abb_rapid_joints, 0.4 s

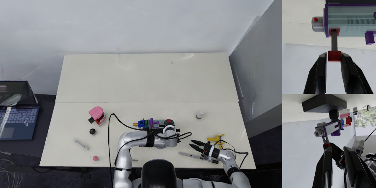R joints 11 -88 30 1 -98 32 -59, 216 -201 123, 49 83 -27, -83 54 16, 16. L joints -108 15 -93 -2 34 16 -74, 326 -83 160, 73 -7 -68, 2 100 -8, 18. Camera -9 57 1138, 45 0 -89, -2 -100 -1
T_ROB_R: MoveAbsJ [10.8,-88.3,30.5,0.9,-98.1,32.0,-58.5], vmax, fine, tool0;
T_ROB_R: g_MoveTo 16.1;
T_ROB_L: MoveAbsJ [-108.2,14.9,-93.3,-1.9,34.4,16.3,-74.5], vmax, fine, tool0;
T_ROB_L: g_MoveTo 17.8;

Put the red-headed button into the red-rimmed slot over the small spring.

T_ROB_R: g_MoveTo 15.8;
T_ROB_L: MoveAbsJ [-107.5,15.3,-93.6,-2.3,34.9,16.4,-73.5], vmax, fine, tool0;
T_ROB_L: g_MoveTo 0.0;
